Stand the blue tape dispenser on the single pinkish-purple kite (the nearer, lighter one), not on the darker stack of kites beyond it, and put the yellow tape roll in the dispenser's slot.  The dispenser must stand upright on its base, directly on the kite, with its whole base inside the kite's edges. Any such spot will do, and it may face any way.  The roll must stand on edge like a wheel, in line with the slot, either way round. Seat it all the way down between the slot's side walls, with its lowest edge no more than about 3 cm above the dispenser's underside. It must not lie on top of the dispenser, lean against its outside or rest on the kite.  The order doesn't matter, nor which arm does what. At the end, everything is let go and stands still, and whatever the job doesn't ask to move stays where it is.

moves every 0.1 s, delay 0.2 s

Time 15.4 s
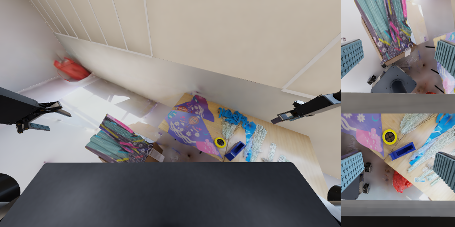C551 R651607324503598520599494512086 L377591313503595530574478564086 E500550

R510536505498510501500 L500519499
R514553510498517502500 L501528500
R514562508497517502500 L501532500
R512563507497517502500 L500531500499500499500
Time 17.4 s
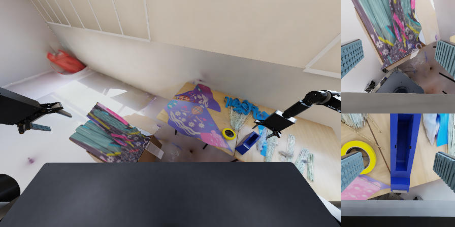C551 R666659333501600501562501421086 L377591313503595530574478564086 E500550

R500512500 L501506500
R500505500 L501503500
hold
hold
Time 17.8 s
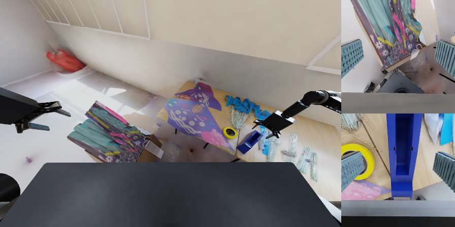C551 R667660333501600500558500419086 L378590313503595531574477564086 E500550

R496509494
R493517489
R493527487
R494534488
R497536493
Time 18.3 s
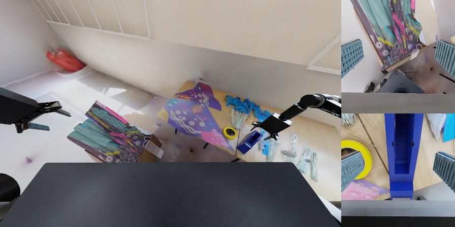C551 R664665331501600501558500419086 L378590313503595531574478564086 E500550

R499536497
R500529498
R499522499
R499511500500500501464
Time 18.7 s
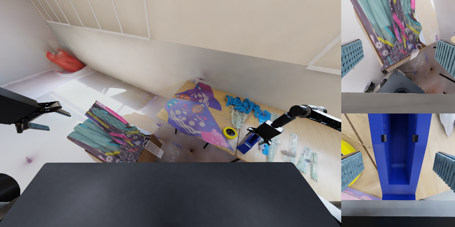C551 R663679329501600500558500418086 L378590313503595531574477564086 E500550

R499503500500500501464
R501501500500500500473
R500501500500500500487
R500500500500500500486
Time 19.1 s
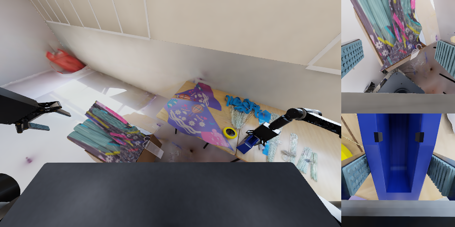C551 R663683328500600500558500418064 L378590313503595531574477564086 E500550

R500500500500500500486
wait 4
R500490500
R499479501
R488472508500494500490
R478469515501488500490
R463480525501481500490
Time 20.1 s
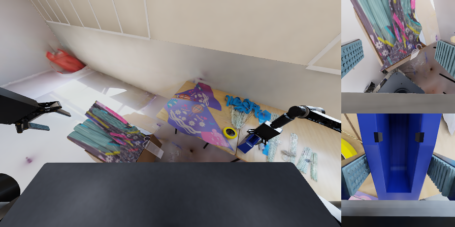C551 R662678329500600500559500420064 L378590313503595531574477564086 E500550

R451493532500475499490
R446498533500474500490
R445499534500474500490
R446499533500474500490
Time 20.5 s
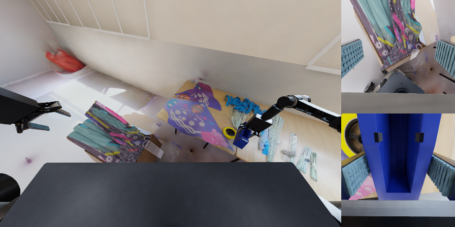C551 R645671339500600500581500442064 L378590313503595531574478564086 E500550

R446499533500474500490
R445499533500474500490
R445499533500474500490
R447499532500475500490
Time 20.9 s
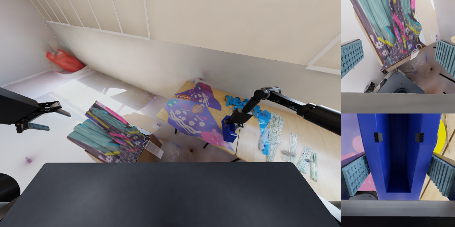C551 R623671354500600500598500478064 L378590313503595531574478564086 E500550

R449499530500476500490
R461509523500482500490
R472518516500488500490
R486520507500494500490
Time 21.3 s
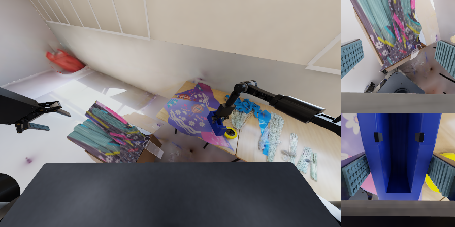C551 R601671367500600500599500515064 L378590313503595531574478564086 E500550

R494519502
R498510500
R500503499
hold
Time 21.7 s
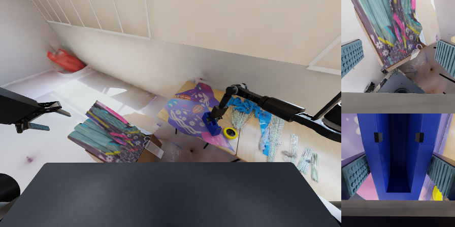C551 R597679370501600500597499523064 L378590313503595531574478564086 E500550

hold
R500506500
R500513500500499501490
R500509500500499501514
R500502500500500500511
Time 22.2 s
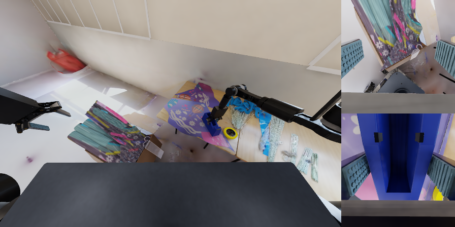C551 R596681370500600500597500523064 L378590313503595531574478564086 E500550

R500500500500500500510
hold
hold
hold
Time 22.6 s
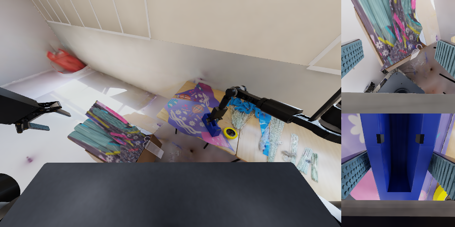C551 R597682370500600500597500524073 L378590313503595531574478564086 E500550

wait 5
R500489500500500500508
R500478500500500500508
R503465501500500500506
R507455501
R531468501
